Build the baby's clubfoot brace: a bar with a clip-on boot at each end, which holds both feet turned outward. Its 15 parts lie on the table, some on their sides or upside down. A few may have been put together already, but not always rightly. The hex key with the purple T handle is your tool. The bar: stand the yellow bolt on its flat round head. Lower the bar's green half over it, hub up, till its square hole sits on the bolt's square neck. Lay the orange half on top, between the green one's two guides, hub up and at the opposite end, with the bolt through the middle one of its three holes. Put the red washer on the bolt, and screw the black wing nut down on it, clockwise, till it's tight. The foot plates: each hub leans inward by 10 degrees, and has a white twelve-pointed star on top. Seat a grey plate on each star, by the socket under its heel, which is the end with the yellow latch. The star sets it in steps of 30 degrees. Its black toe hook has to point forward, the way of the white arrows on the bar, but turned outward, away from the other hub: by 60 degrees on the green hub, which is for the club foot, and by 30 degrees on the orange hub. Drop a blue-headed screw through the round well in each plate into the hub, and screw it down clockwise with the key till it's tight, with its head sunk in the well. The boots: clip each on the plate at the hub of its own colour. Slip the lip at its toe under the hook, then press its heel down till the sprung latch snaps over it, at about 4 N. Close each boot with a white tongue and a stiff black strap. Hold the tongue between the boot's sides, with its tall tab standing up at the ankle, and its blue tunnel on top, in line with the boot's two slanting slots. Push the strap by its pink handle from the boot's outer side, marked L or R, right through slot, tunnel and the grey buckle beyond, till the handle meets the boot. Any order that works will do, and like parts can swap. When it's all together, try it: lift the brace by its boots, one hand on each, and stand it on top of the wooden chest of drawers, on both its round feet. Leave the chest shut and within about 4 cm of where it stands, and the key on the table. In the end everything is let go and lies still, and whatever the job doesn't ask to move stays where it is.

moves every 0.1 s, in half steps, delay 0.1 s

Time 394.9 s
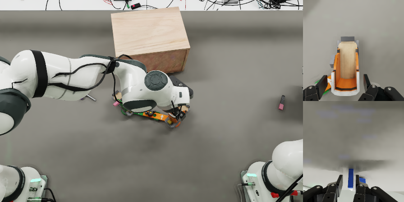C567 R709756323504562422600500505028e657621318 L528734331527596507571485431070e409618298

R508500504 L496500496
R506498504 L496500496
R502496504 L496500496
L496500496
L496500498
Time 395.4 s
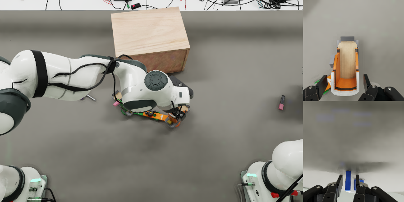C567 R710756324504562422600500505028e657622319 L528735330527596506571485431070e409618297

R498498498
R498498498
R498498498
R498498498
R498498498
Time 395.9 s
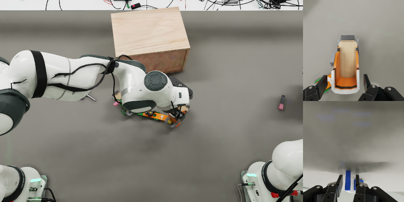C567 R710756324504562422600500505028e657622319 L527734330527596507571485431070e408618297

R498498498
hold
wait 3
R500498500500500502472 L494470498
R500498500500500502472 L486442496
R500500500500500502474 L484444495
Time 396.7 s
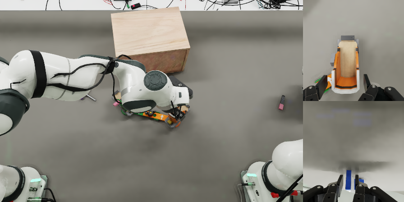C567 R710756324504562421600500505010e657622319 L528732330528596506571484431070e407616296

R500500500500500502489 L472430495
R500500500500500500491 L462424493
R500500500500500500491 L466442493
R498478500500500500491 L436442500494500500500
R498458498498498500491 L410444505490500498500
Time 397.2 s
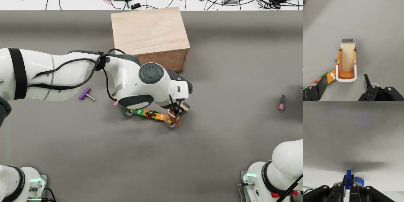C567 R710756324504561421600500505009e657621319 L525719330529595506570483431070e401609292

R486448498498496504491 L390460512488500496500
R474440501502494506491 L381472518490498494500
R464440501504492508491 L383484514492498494500
R466452497504494506491 L418492505496498496500
R444458494506494512491 L424494503496500496500
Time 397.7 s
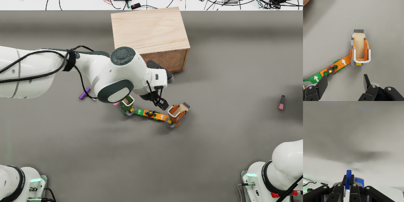C567 R708748325505560420600503508009e654618317 L505715333533594498570474433070e389602286

R424460493505492520491 L426492503494500494500
R406460497505490526491 L416490507492500492500
R420464497505492520491 L430490512496498494500
R416462497507492520491 L425490513498498496500
R412462497509492522491 L424488509498500496500
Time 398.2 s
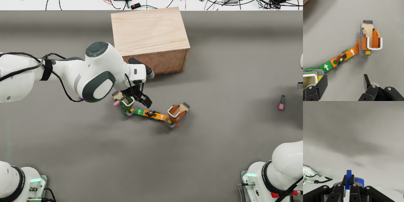C567 R696743325502560420598515514009e650613312 L491715335538592493569467436070e383597279

R400458496509490526491 L416486509496500494500
R420464495507492520491 L430486506
R418462495507490522491 L426486507496500500500
R414462495509490524491 L426486503494502498500
R404460495509490526491 L418486505492502496500
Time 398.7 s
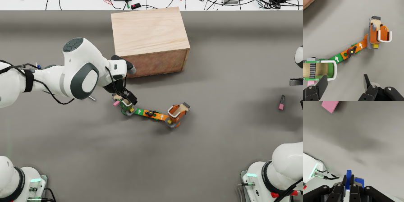C567 R682739326497562422593530521009e646608308 L478715337543590489568460438070e381594270

R422464493509492520491 L434488506494502498500
R448472492508494510491 L436502508494502498466
R470480489506498504491 L440516504492502496466
R482488489 L440526502488502494466
R486490490 L448534502488502494481
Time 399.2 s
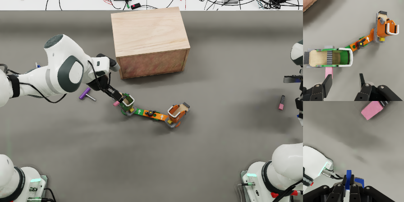C567 R674735327496563423589537525009e644605304 L463719339545588486567456441039e381593265

R488492492 L466534501488502494500
R488492492 L484530499490504494500
R490492494 L498528498490504494500
R492492496 L506524502490504492500
R496496498 L508522504492504492500
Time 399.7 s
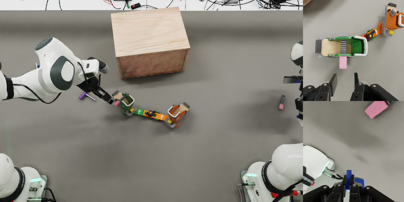C567 R673734326495564423589537525009e643604302 L455725338546587483567453442036e380594268

L508520506492502492500
R502504500 L508518508494502494500
R502506502 L510518508494502494500
R502508504 L510518508494502494500
R500506504 L510512506496504494500
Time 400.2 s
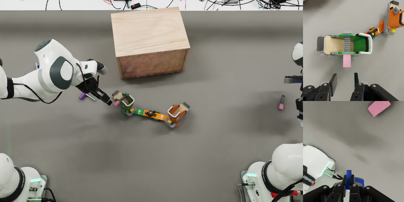C567 R672734325495565424589537525009e643603300 L454728339547586481567451444036e378594272

R500504504 L512508506496504494500
R500504502 L514504506498504496500
R502504502 L516502507
R502504502 L516500505
R502504502 L516500505
L516500505
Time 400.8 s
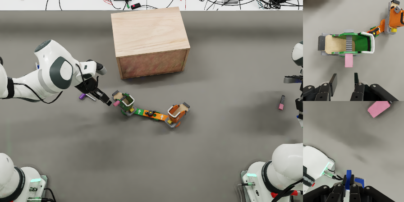C567 R672734325495565424589537526009e643603300 L453729339548586480566450444036e377595274

L516500505
L512498506
L506500504
hold
L494502500
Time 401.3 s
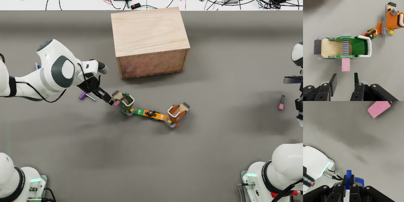C567 R672734325495565424589537525009e643604301 L456729340550584479564448444036e377595277

R502498504 L494500498
R502498504 L496500498
L496500498
hold
hold
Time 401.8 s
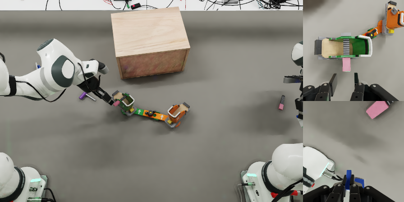C567 R673734326495565424590537525009e643604301 L456729340549584479564448443036e377595277

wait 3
R470490499502496510491
R442482502503490518491
R416472501505486526491
R428470499505486522491
R424464495507484522491
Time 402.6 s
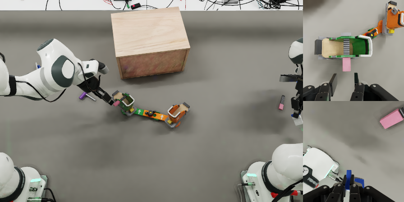C567 R664734328491565424585544528009e642603301 L456729340549585479564448443036e377595277

R418462491509482524491
R408460487511482528491
R427464483509484522491
R427464483509484522491
R421464483511484524491
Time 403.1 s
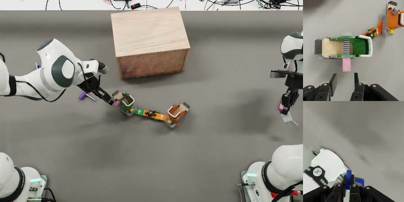C567 R650729329488566426576554536009e638601297 L456729340549585479564448443036e377595277

R410462485511482528491
R431468484509484522491
R429468483511482520491
R423466483511482522491
R412464485513482526491
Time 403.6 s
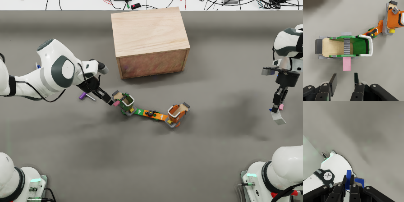C567 R635725330484567428564563544009e634599292 L455729340549585479564449443036e377595277

R433468484511484520491
R431468484511484520491
R427468483513482524491
R414466485513482526491
R435472484511484520491
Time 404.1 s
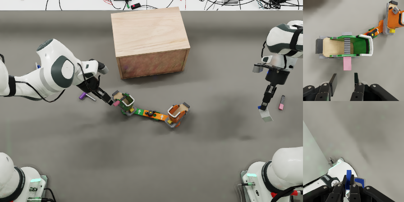C567 R620721331480568430550569552009e631597288 L455729340548585479565449443036e377595276

R433470482511484520491
R429470483513482522491
R419466483515482527491
R437472484513484520491
R435472484513484520491
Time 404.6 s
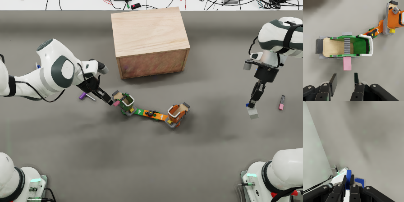C567 R605717332476569432536571560009e629596285 L455729340548585479565449443036e377595276

R429470483513482520491
R418470485515482525491
R436474486513484518491
R436476490515484519491
R430476494517484521491
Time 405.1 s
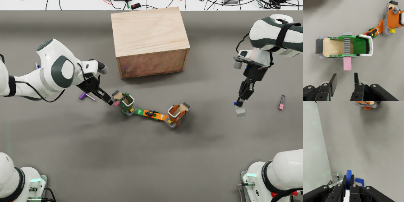C567 R591713331473569433522572566009e626595282 L455729340548585479565449443036e377595276

R418476499519482525491
R436480500517484519491
R434482502519484519491
R428482503519484521491
R418482505521482525491
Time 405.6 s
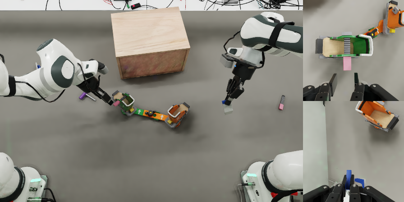C567 R577709332469570435506569572009e625595280 L455729340548585479565449443036e377595276

R438486504517486519491
R434488506517486519491
R428488507519484521491
R416488509521482523491
R434492508517484519491
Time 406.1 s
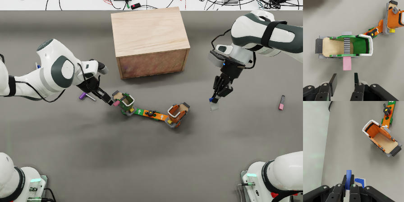C567 R562707333466571439491562578009e623595280 L455729339548585479565449443036e377595276

R430494508517484519491
R424496511517484521491
R411498515517482523491
R427502513513484518491
R423502515515484519491
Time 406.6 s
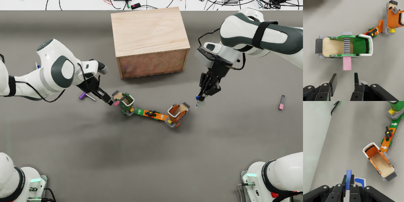C567 R548705334463573442478553582009e621595280 L455729339548585479565449443036e377595276

R419502517517484521491
R409500519519482523491
R427500513515484519491
R423500513515484519491
R417498515517484521491
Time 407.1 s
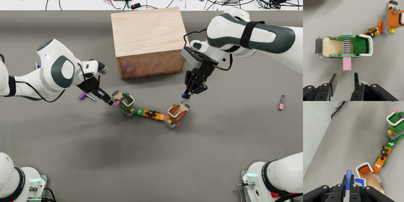C567 R534704336460573445465544583009e618597284 L455729339548585479565449443036e377595276

R407498519519482523491
R425500515515484519491
R421500515515484519491
R415500517517484521491
R403500519521482523491
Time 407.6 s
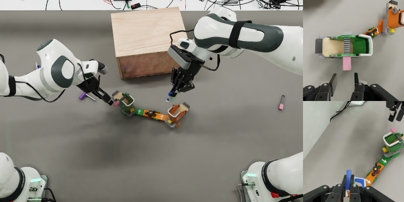C567 R520703338456573448454532583009e615598288 L455729339548585479565449443036e377595276

R423500515517484519491
R419504515517484519491
R415506517519484519491
R403506521521482523491
R421506515517484519491
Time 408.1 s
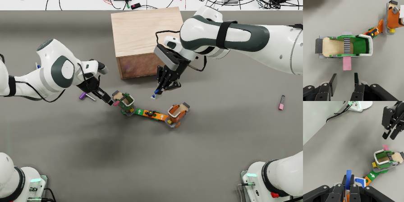C567 R505703340453574451444517581009e611601294 L455729339548585479565449443036e377595276

R419508517517484519491
R415512521519484519491
R405514523521482521491
R421512517517484517491
R419518519519484517491
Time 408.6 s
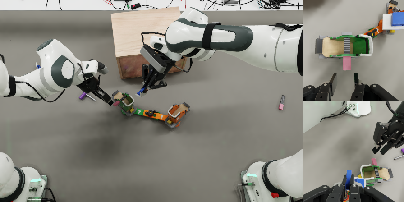C567 R490705342449572454436504577009e606606300 L455729339548585479565449443036e377595276

R419522523521482517491
R419522523523482515491
R439518518520486511491
R449524516518488509491
R459526517516488509491
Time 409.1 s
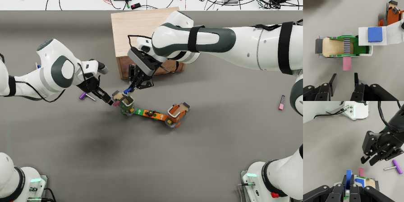C567 R478709344446572456431493572009e600611306 L455729340548585479565449443036e377595276

R465528515516490507491
R472522513514490504491
R478522511512492502491
R484520509510494502491
R488520510510494502491
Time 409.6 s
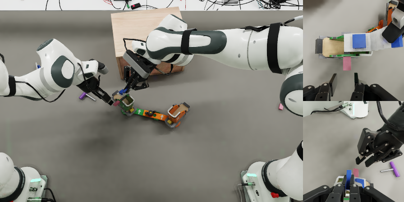C567 R474713345446572456430490570009e597615309 L455729340548585479565449443036e377595276

R490520508510494502491
R490520508510494502491
R490520506510496502491
R490514506510496502491
R492508506510496502491
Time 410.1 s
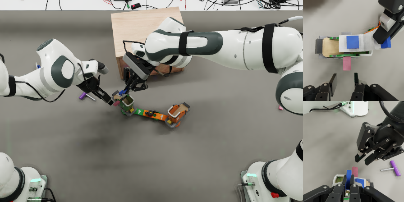C567 R473717346445572456430489570009e596617310 L455729340548585479565449443036e377595276

R492502504510494502491
R492498504510494502491
R492498504508494500491
R494498504508496500491
R494500504508496500491
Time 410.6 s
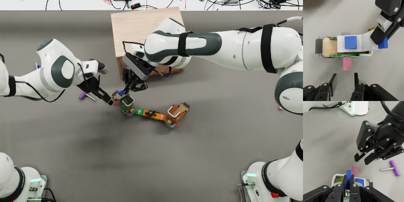C567 R473717346446572457429488569009e596617310 L455729340548585479565449443036e377595276

R496502502
hold
hold
hold
hold
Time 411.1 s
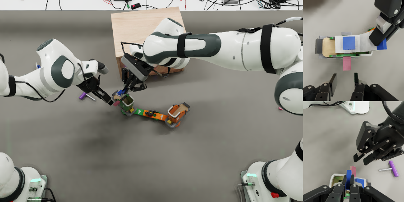C567 R472717346446573458428486568009e596617310 L455729339548585479565449443036e377595277

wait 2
R502504498 L506506500498498498500
R504508496498502498491 L512510502
R506514494 L516516503496498496500
R506516492 L518520507498498494500
R508518490 L518522509
R510516488498502496491 L518522511500498496500
R510512488 L514516510
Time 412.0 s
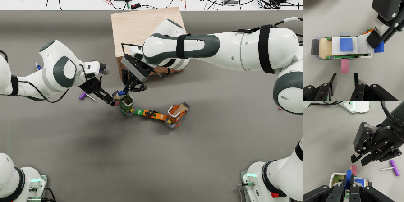C567 R472720346446573458428487568009e595618311 L458732339551583477564446446036e376597281

R510510486 L512514510
R510510486 L510514510
R512512486 L508514508
R513514484 L508514508
R512510486 L508514508
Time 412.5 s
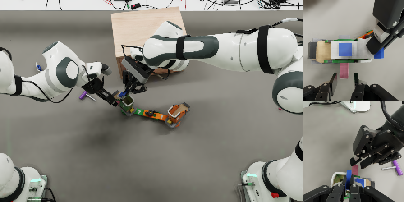C567 R473721345447573458428488568009e595618311 L460733339552582476563444447036e375598285

R510506488 L508514510
R508504490 L504512510
R508502490 L500510508
R508502490 L498508508
R508502490 L496506508
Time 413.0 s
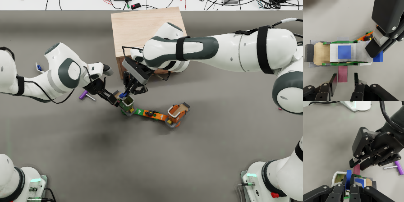C567 R473722345447574458428488569009e595618311 L461734340553582476563444447036e375599287

R506500490 L496506506
R506496492 L498504504
R504494496
R504492498
R504492498
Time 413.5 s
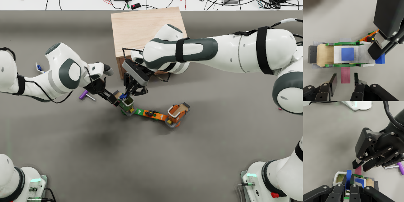C567 R474723344448574458428488568009e595618311 L461735341551583478564446445036e375599288

R504492498
R504494500
R504496500
R502500502
R502502502
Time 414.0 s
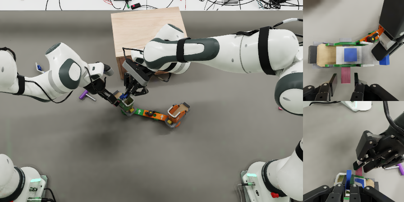C567 R474722343447574458428488569009e596617310 L461735341551583478564446445036e375599288

R502502504
R502502504
hold
hold
hold
hold
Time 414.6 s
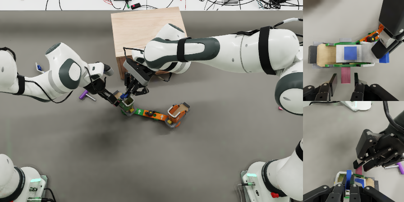C567 R474722344447574458429488569009e596617310 L461735340551583477564446445036e375599288

L500502498
L500504498
L500506496
L500506496
L500506498
L498504498
L498504498500500500464
L498502498500500500464
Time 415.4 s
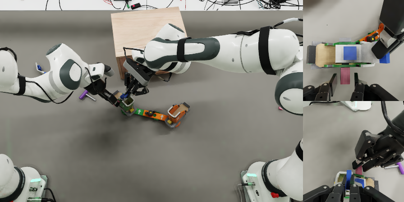C567 R474722344447574458429488569009e596617310 L461736340552583477564445445036e375600289

L498502498500500500465
L498502500500500500480
L498502500500500500483
L498502500500500500483
L498502500500500500483
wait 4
L496500496
L492500494
L490500492
L488500488
L485500485
L483500483
L481498481
L477498477
L477498477
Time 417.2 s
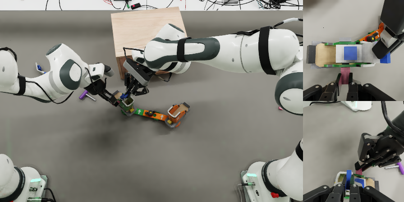C567 R475722343447574458428488569009e596617310 L461736340552583477563445445017e374600289

L479498477
L479498479
L479498479
L479498479
L479498479
L481498481
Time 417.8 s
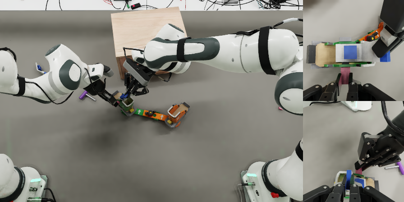C567 R474722343447574458428488569009e596617310 L461736339552582477563445446017e375599288

L483498483
L486498490
L492498494
hold
L502498504
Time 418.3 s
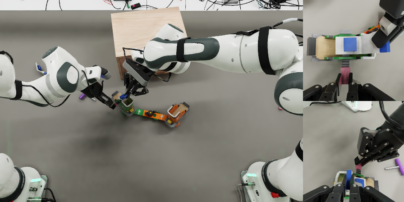C567 R474722343447574458428488569009e596617310 L458736336551583477564446445017e375598285

L504498506
L504498506
L504498508
L506498508
L506498508
L506498506
L506498506
L500496502500500500490
L496494496498500504490
L490494492496500506490
L487492486496502508490
L481490481496502508490
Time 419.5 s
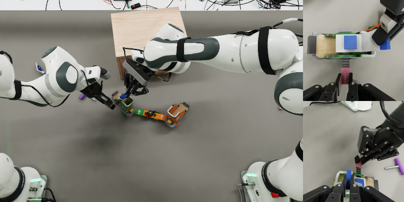C567 R474722344447574458428488569009e596617310 L458736336551583476564445446017e375598284

L477490477498502510490
L475490477498502510490
L473490475500500510490
L473490475500500508490
L475492475502498508490
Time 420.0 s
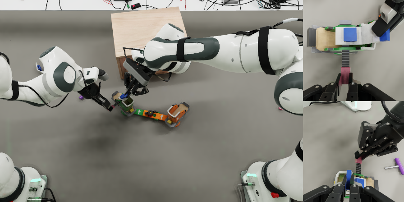C567 R474722344447574458428488569009e596617310 L455735333549583474564445446017e376597281

L477492477502498506490
L481494479
R498502498 L485494483
R498506498 L488494488
R498510498 L490496492
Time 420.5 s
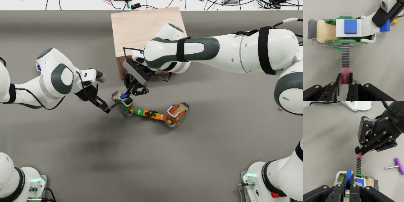C567 R474722344447574458428488569009e596617310 L453735331548583474565446447017e377595277

R498512498500500502491 L492496492
R496514498 L492496494
R496516498 L492496494
R496516498 L494496494
R494514500 L494496496
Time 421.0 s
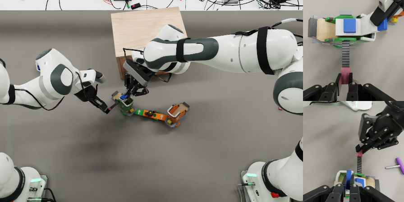C567 R474724343447574457428488569009e595618311 L452735330548584474565446447017e377595276

R494514498500500504491 L500496500
R494514498 L504494502
R494510498 L508494502
R494506498 L510496502
R494502498 L510498500
